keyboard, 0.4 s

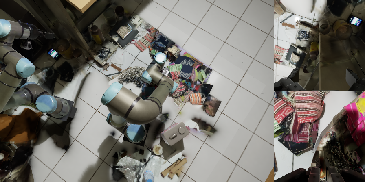R 138 1308 447, 0 100 0, -52 -1 -85, 10. L -525 917 567, 17 87 46, -95 2 31, 88. Camera 1349, 0 97 24, 100 0 0

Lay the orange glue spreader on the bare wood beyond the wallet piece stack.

R> f7 x10
